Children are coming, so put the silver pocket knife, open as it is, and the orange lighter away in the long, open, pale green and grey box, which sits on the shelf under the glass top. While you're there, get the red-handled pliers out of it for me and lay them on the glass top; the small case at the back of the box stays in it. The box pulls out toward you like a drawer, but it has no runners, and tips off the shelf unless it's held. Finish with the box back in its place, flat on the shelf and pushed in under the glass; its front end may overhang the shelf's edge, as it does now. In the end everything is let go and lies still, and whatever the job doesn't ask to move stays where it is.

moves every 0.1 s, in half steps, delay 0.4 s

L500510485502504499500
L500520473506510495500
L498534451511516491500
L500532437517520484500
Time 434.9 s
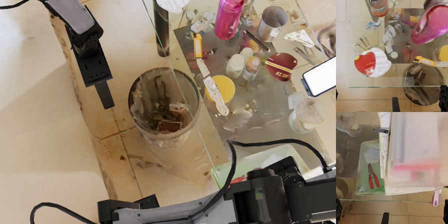C571 R564698272545587519537501407094 L507699421545588515533499406094

L503530434523522480500
L509510463518514480500
L513512468518512480500
L515518463519512478500
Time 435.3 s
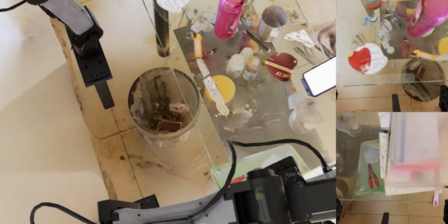C571 R564698272545587519537501407094 L505708414544589512525500403094

L511536443521518479500
L510518459516512480500
L515512465517508478500
L518516461517510478500
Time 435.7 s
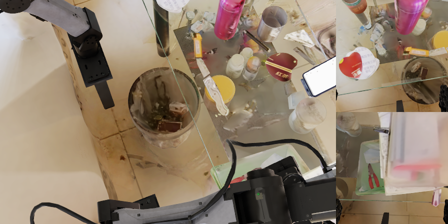C571 R564698272545587519537501407094 L505714404550585513514507401094

L512532445517516478500
L511518464512508479500
L515512465513506477500
L516514459514508475500
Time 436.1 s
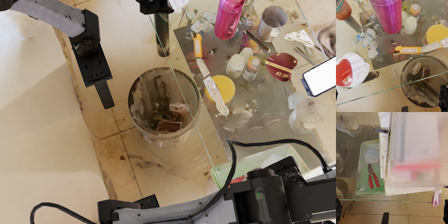C571 R564698272545587519537501407094 L504721394556582512501514401094

L512528443516514475500
L511516462512506479500
L516512465511504476500
L519514458510504474500
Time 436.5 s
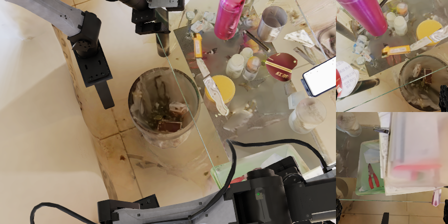C571 R564698272545587519537501407094 L503728385561578510490521403094

L512528443512512474500
L514516458509506478500
L518514459507504475500
L520516452508506473500
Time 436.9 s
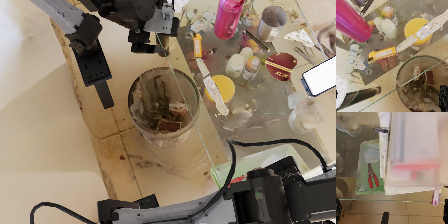C571 R564698272545587519537501407094 L503735376566574509480529406094

L514532437511514476500
L515520456508508479500
L519514456505508476500
L521518448505510474500
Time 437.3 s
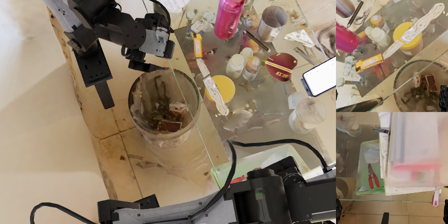C571 R564698272545587519537501407094 L502740368571570507474535410094

L519528437510516474500
L520534433512520474500
L522534431512522472500
L524526432508522471500
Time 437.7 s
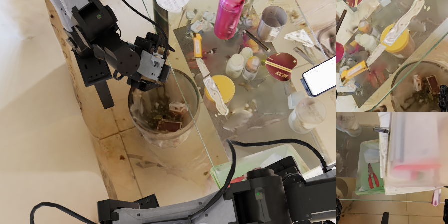C571 R564698272545587519537501407094 L502748360574567504466544417094

L526524426506524471500
L526526424506526471500
L527522431506526471500
L527522429506528471500
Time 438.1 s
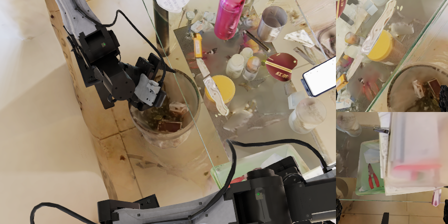C571 R564698272545587519537501407094 L502761349578562500457555428094

L530520425505530470500
L527516429504526472500
L527518429504528472500
L526518424504532472500
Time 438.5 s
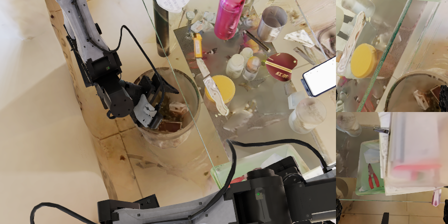C571 R564698272545587519537501407094 L504770342581558495451563439094

L525516428503530474500
L529512415501530475500
L535510402497532474500
L533518401498532477500
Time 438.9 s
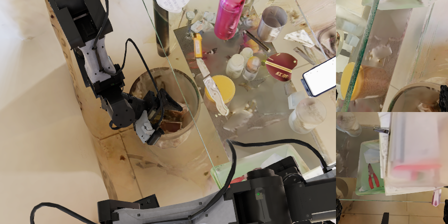C571 R564698272545587519537501407094 L506780335584554488448572454094

L536520406499530481500
L541514408498526485500
L549512404498522487500
L550512415497516489500
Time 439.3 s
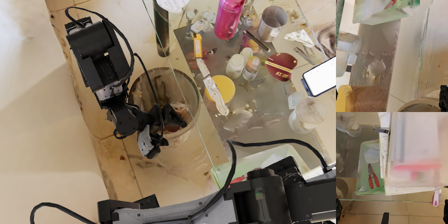C571 R564698272545587519537501407094 L510789325586548480448580469094

L547514432500510494500
L538512449501506498500
L531514459
L524522469504504501500
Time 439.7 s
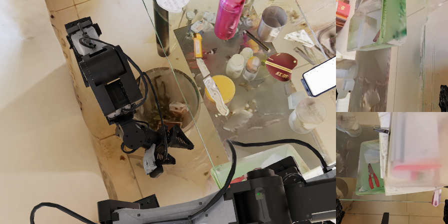C571 R564698272545587519537501407094 L516793311586542471451583474094

L516528482507504504500
L514528487507504504500
L514522487507504504500
L515520484503504503500
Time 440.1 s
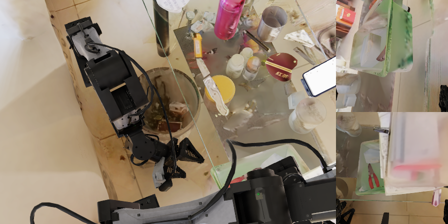C571 R564698272545587519537501407094 L522792303587539469453584472094

L513520485503504503500
L513522485505504504500
L512520487505502504500
L511518491
